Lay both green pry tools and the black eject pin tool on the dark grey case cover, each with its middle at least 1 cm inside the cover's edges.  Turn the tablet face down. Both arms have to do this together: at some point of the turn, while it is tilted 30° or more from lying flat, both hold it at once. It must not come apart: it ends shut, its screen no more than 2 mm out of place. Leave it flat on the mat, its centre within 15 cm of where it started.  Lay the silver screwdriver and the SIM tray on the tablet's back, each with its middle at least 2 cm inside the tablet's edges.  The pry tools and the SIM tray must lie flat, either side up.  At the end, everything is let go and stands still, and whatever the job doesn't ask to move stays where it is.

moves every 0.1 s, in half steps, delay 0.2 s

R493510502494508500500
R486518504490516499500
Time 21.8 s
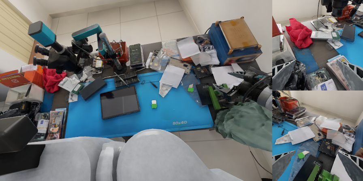C566 R568637313457557571584495555082e560563209 L317642287533559573592499460083e335551198

R466536503480528499491
R458550503470540498491
R442556503466544500487
R441558505466546500491
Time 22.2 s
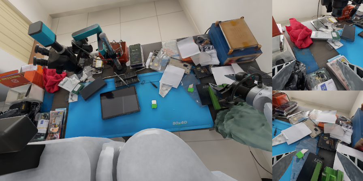C566 R565643314471565570592499538076e560562208 L317642287533559573592499460083e335551198

R435560505465544501487
R433558511466542500491
R433558517469540500489
R435558518470538501492
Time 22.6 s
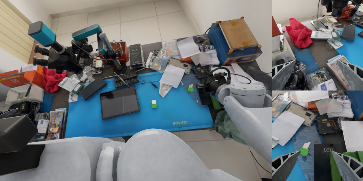C566 R556658315500585553600503495058e562565214 L317642287533559573592499460083e335551198

R450554515477526499493
R464550514486514498500
R484540507493506499500
R493528505
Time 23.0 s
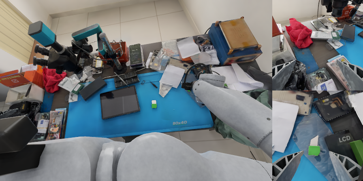C566 R547669316510592538596501473049e566568228 L317642287533559573592499460083e335551198

R500514500
R501506498
hold
hold
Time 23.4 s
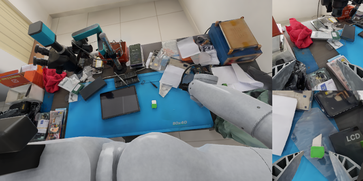C566 R545673317511593536596500472048e566568236 L317642287533559573592499460083e335551198

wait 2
R500504497
R500508497
R501512498
R501516498500498500500
R501512498500498500489
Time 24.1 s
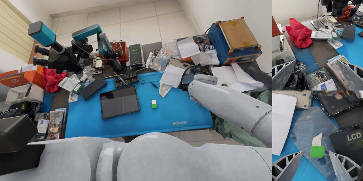C566 R545674317510593536596500471048e567568236 L317642287533559573592499460082e335551198

R501508498498498499489
R500504500500498500476
R500502500500500500480
R500502497500500500490
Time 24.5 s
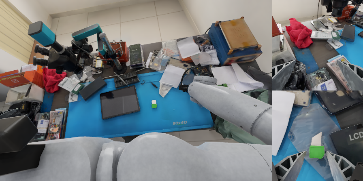C566 R546676317510593536596500473034e567568238 L317642287533559573592499460082e335551198

R501502496498500499491
R501502496498500499491
R500502497500500500491
R497498497
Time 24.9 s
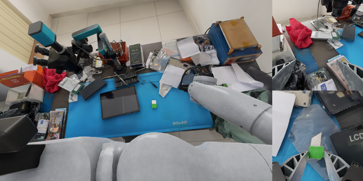C566 R546676317510593537596500473028e567568238 L317642287533559573592499460082e335551198

R498492499
R500478500
R500462503
R500462506
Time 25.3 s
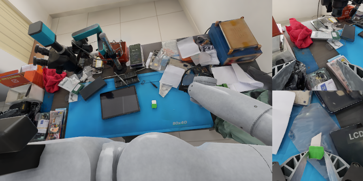C566 R545676316510593536596500473028e567568237 L317642287533559573592499460082e335551198

R500468506
R500480506
R499490507
R499496504
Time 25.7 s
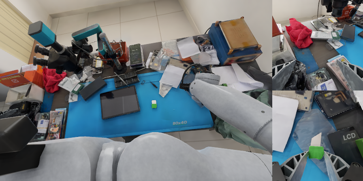C566 R546670316510593536596500473028e566568232 L317642287533559573592499460082e335551198

R499496504
R499496504
R499496504
R499496504
R499498502
hold
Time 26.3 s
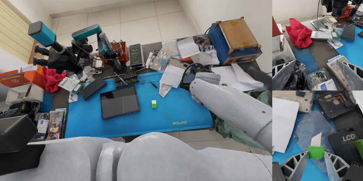C566 R546669316510593536596500473028e566568232 L317642287533559573592499460082e335551198

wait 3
R483490501
R467482501
R427474506500492500490
R396472508500484500490
R369480512500472503490
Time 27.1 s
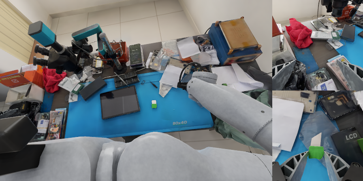C566 R539666316511593536596499473028e566568235 L317642287533559573592499460082e335551198

R363490510500464503490
R359496506500462500490
R358500503498460499490
R355504500497458500490
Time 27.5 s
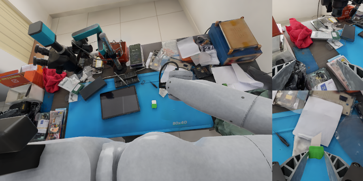C566 R513663319503592538600500493028e565567251 L317642287533559573592499460082e335551198

R357502502500458500490
R357500502500458500490
R357502502497460500490
R360502507498460499490
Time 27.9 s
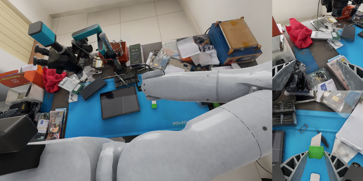C566 R484663319492593537598500521028e555566275 L317642287533559573592499460082e335551198

R359502506501460498490
R358502503500460500490
R358502500500460500490
R360502504500460500490
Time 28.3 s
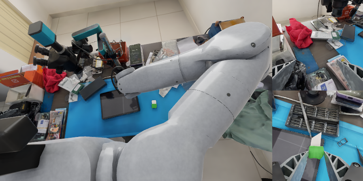C566 R456663321482593533588500547028e538567295 L317642287533559573592499460082e335551198

R358502500500460500490
R360500504500462500490
R358500500500462500490
R361502503500464500490
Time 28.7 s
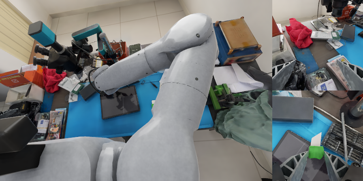C566 R429662322474593527572500569028e516568306 L317642287533559573592499460082e335551198

R362504501500464500490
R382518502502474501490
R402532501502482501490
R439540495498490499490
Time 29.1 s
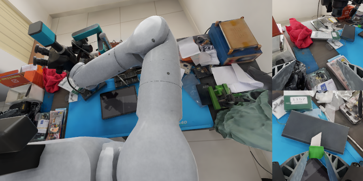C566 R402663324468592521554500584028e496571310 L317642287533559573592499460082e335551198

R465542494
R487532497
R495520496
R498508499
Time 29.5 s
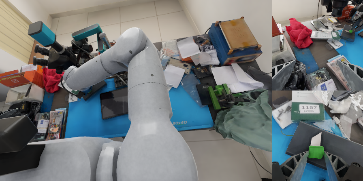C566 R394670323468593519551500586028e486575309 L317642287533559573592499460082e335551198

R498504499
hold
hold
hold
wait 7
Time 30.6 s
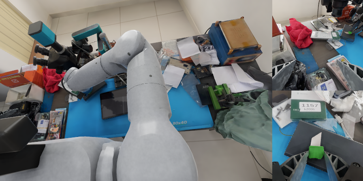C566 R394671323468593519550500586028e485576309 L317642287533559573592499460082e335551198

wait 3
R500500500500498500514
R500500500500498500508
R506486500501500498511
R508474499500500500505
R531460498499502502500
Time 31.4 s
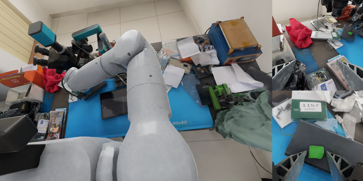C566 R394671323468593519550500586039e486575309 L317642287533559573592499460082e335551198

R557454501
R591464507502506501500
R616478509502510501500
R633492511500514500495
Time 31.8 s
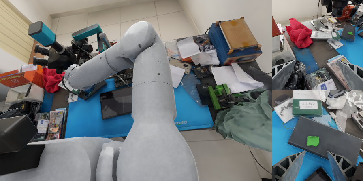C566 R402664322468593519551500586041e494571310 L317642287533559573592499460082e335551198

R634496512500514500495
R634498512500514500494
R633496511500516500500
R633496511500516500495
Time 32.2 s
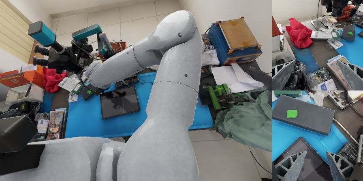C566 R431663324470593522559500581036e519566305 L317642287533559573592499460082e335551198

R633496508500514500500
R634498509500516500500
R634498509499516502500
R633504508499514502500
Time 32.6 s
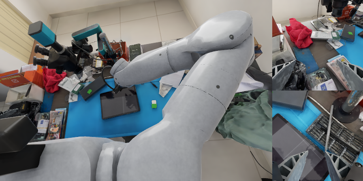C566 R454663325472593525565499576031e538563296 L317642287533559573592499460082e335551198

R631510509500514500500
R623518507500514500500
R617524508500514500500
R587532506500510500500
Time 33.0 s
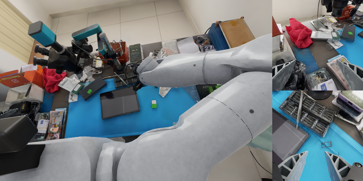C566 R482665327474593527571500570031e555563278 L317642287533559573592499460082e335551198

R557538504500508500500
R524534499
R508526497
R500512497
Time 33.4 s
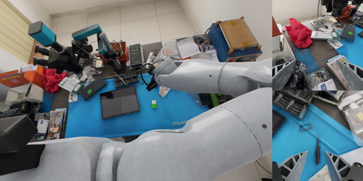C566 R495672328475593529575499566031e559564271 L317642287533559573592499460082e335551198

R500504497
hold
hold
R500504497
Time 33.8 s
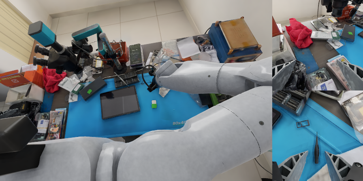C566 R495674328475593529575500566031e559565271 L317642287533559573592499460082e335551198

R500508497
R503514497
R503518497
R501516498498498499489
R501510498500498500489
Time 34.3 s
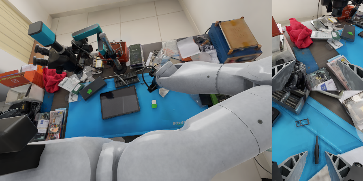C566 R495676328475593529575500566031e558565272 L317642287533559573592499460082e335551198

R498504499500500500481
R500502497499500502486
R500502497499500502494
R501502498
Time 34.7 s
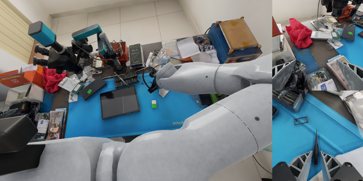C566 R495677328475593528575500567007e558566273 L317642287533559573592499460082e335551198

hold
hold
R501498498498500499493
R501494498498500499493
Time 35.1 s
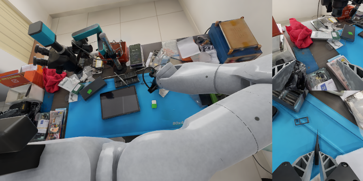C566 R495677328475592529575500566006e558566273 L317642287533559573592499460082e335551198

R500478497500500500494
R497464500500500503495
R496462505502500501494
R496464507
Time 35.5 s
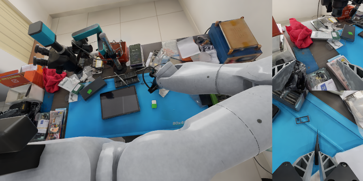C566 R496675327476593527575500566005e559565271 L317642287533559573592499460082e335551198

R495478503
R496490505
R496496502
R496496502
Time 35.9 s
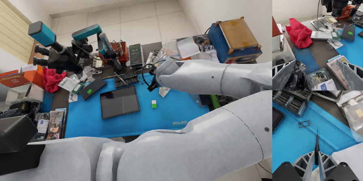C566 R496670327476593528575499566005e560564269 L317642287533559573592499460082e335551198

R496496502
R496496502
R497496500
hold
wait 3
